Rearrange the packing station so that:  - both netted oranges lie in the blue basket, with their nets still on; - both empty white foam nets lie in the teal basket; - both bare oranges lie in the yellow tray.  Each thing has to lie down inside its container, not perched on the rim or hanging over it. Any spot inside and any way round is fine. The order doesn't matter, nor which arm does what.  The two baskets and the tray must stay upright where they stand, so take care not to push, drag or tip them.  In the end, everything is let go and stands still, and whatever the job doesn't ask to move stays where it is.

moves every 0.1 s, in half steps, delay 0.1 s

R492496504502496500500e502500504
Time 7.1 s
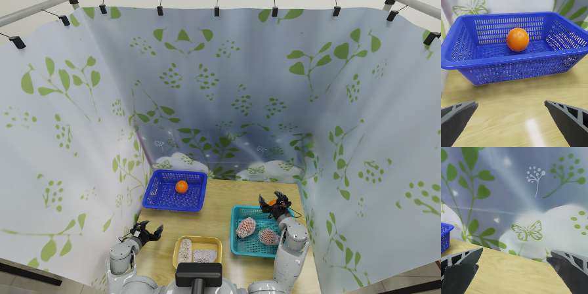C547 R561733380474525593596503526079e552760262 L411766355523558579596499473079e419753232

R469484514504488496500e513496515
R433468525508476492500e526492533
R404456533509466488500e536488548
R382452534511458483500e547480560
R365452527513452477500e555472567
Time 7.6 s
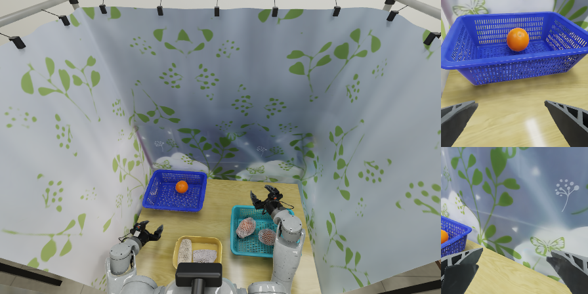C547 R542725386455523586588493548079e559756270 L411766355523558579596499473079e419753232

R361466515511448471500e562462573
R366482503506446466500e566450577
R384504494502448460500e566440575
R409524487500452456500e565432567
R439544481496458454500e565426557
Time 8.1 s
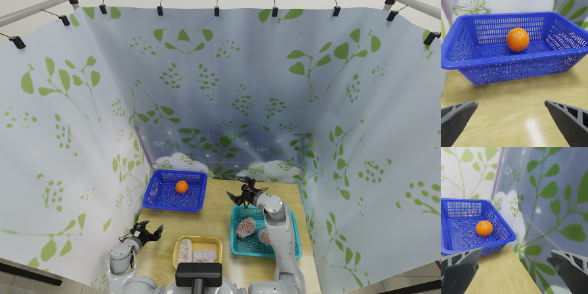C547 R512723386430536562555470578079e573746285 L411766355523558579596499473079e419753232

R473558479492464454500e562422545
R503566482490472456500e558422533
R531568486488480459500e551426523
R549564486488486461500e545430514
R560554489488490467500e538438506
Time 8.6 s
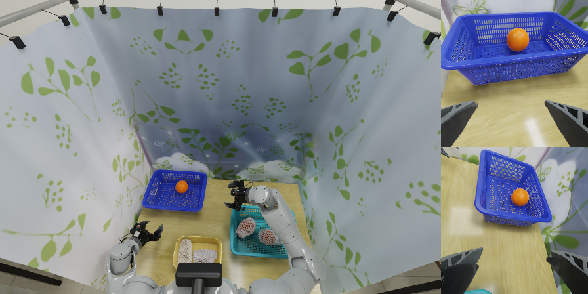C547 R510739381436567538518464592079e587728295 L411766355523558579596499473079e419753232

R560542491489494473500e530450502
R552530495491498480500e520464501
R532516496495498488500e512478499
R516506499e506490498
R506500502
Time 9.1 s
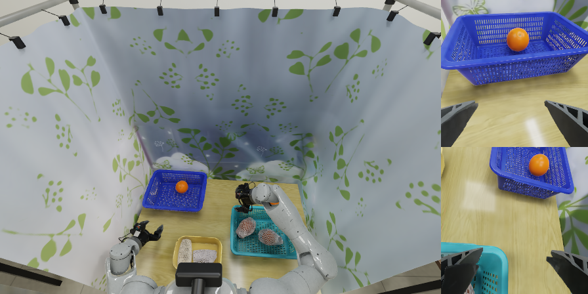C547 R520748379448580530507469595079e593718296 L411766355523558579596499473079e419753232

hold
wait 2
R500500498e500498500
R492500496500496500500e500496504
R480500493502490498500e499490510
R470500492502484496500e497486516
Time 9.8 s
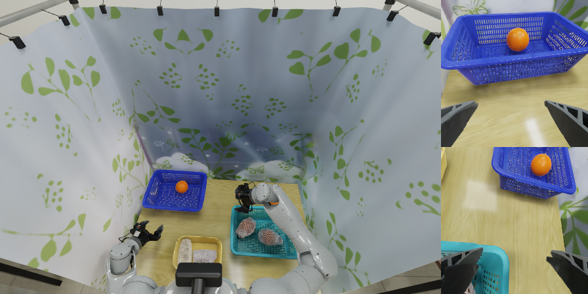C547 R519748378448580528504469595079e593717297 L411766355523558579596499473079e419753232

R463500488502480494500e495480522
R457502484504478492500e493476526
R455504480504474492500e493470528
R455506476501470490500e492466530
R461508478503470488500e490460533
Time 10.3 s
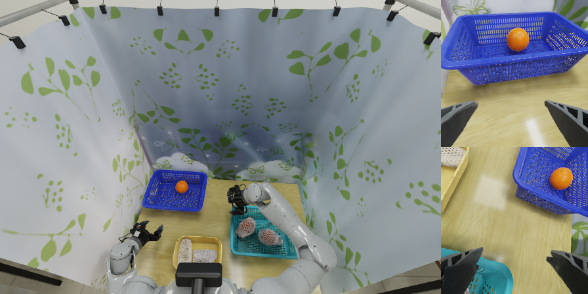C547 R510750374448583520484468593079e592711302 L411766355523558579596499473079e419753232

R467512474503470486500e492454530
R477516473501470484500e492448530
R487516473501470482500e489444529
R499516476501472480500e489440525
R511518477499474480500e491438520
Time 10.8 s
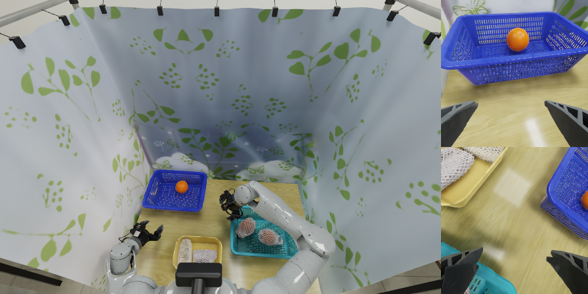C547 R505754366457590507455472585079e590699309 L411766355523558579596499473079e419753232

R525518481499476478500e491436514
R537518484499480478500e492436508
R545514488499484478500e492436504
R556510491499486478500e494436498
R562506493497488480500e494438494
